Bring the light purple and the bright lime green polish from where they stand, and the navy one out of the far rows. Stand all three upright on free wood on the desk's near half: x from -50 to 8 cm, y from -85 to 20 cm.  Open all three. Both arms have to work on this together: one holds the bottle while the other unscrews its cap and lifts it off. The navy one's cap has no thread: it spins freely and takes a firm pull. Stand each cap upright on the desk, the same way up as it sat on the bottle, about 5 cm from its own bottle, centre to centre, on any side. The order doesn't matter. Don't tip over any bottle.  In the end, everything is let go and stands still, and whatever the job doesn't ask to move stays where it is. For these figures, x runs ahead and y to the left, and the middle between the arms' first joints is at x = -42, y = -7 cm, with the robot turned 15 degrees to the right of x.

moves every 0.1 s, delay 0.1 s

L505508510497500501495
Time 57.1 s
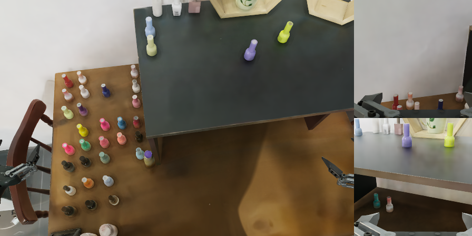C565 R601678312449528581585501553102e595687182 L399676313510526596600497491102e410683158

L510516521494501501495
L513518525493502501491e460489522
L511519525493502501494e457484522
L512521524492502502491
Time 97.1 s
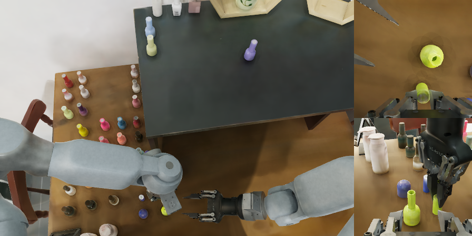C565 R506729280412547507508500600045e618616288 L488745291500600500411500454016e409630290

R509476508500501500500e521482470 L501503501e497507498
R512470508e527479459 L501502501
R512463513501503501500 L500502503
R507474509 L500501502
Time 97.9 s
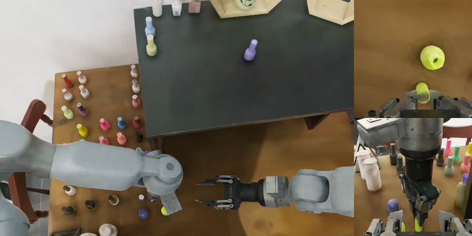C565 R514709286413548508510501600045e629598266 L488746291500600500411500454016e409632290

R508475509501501501500 L500501502500500499516
R511471507 L500500502500500500516e496505498
R514467509e493466476 L500500502500499500513
R510478506e500482475
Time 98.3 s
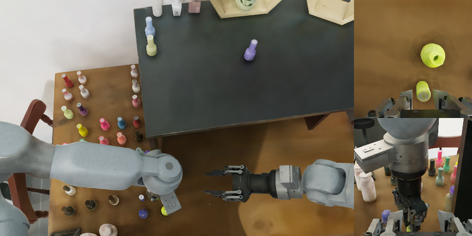C565 R519696290412547509511501599045e627585258 L488746292500600500411500454030e408633289

R509477508501501500505
R511471508500501500505
R514467509e492474470
R510478506e501490471
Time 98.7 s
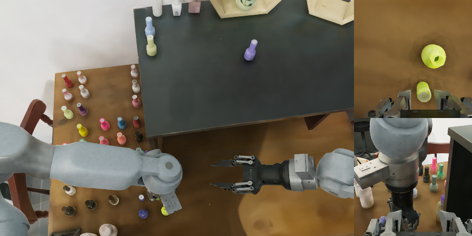C565 R524686293412547509511502599049e624576249 L488746292501600500411500454031e407632289

R514470512502502500500 L500481499
R520457516 L499461499
R525459526502503499500e492484467 L502447502501501499509
R525468531502504499500e501498474 L502445501501501499509
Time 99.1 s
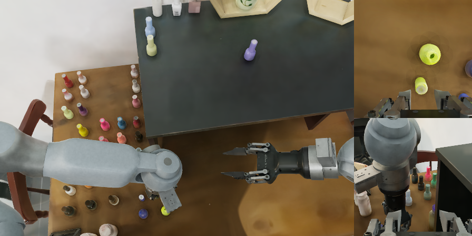C565 R531672299413547512514501599049e622569239 L487733291500600499412500453033e406627288

R522478532501504500500 L502466500501501500506
R520487533501504499500 L501489500e503482501
R512493522501503499500 L499501498e505485502
R511497522501503500500
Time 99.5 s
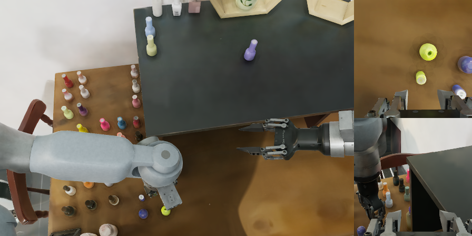C565 R538665310414547517519500598049e623570235 L488725292501600500412500453039e405620288

R514499527500503500500e509513507
R517499533500504500500e511515509
R516498533501505501500 Le504488501
R516498532500505500500 Le505486501
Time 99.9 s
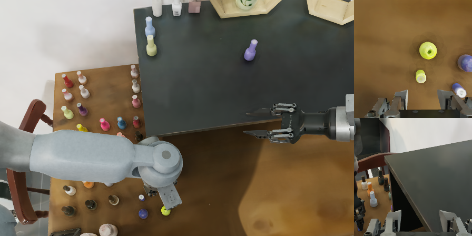C565 R543665322415547522525500597049e626574238 L488725292501600500411500454039e405618288

R516499532500504500500
R516498533501504500500
R516499533500504500500
R516499533500504500500
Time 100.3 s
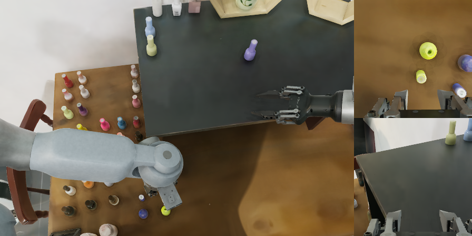C565 R550664337416547528531500595049e628578244 L488725292500600500411500454039e407615289

R516499533500505500500e507516512 Le503490500
R516499532500505500500e507516512 Le503490500
R516498533501504500500
R516499533501504500500
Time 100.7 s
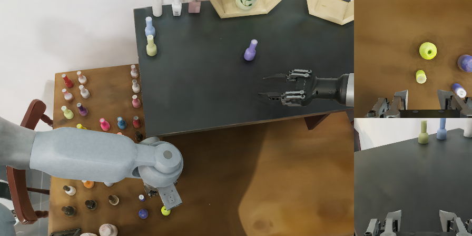C565 R555664348418547533537500593049e629583248 L488725292500600500411500454039e407613289

R516499533500504500500
R515500530500504500500
R513500525500504500500
R510500520
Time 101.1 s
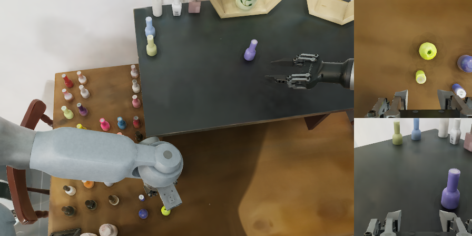C565 R562664362420547538543500590049e628585256 L488725292500600500411500454039e407613289

R505500511
R505500510501501499500e501505504
R504499510500502500500e501505503
R504499510 Le502494500
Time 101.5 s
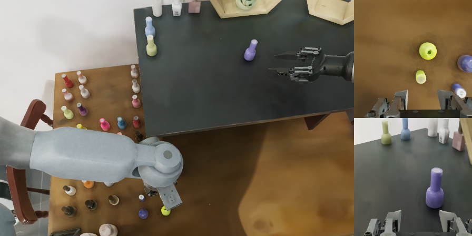C565 R564663367421547539545500589049e628587259 L488725292500600500411500454039e408613289

R504500508 Le502494500
R503500507
R502499506501501500500
R501499506
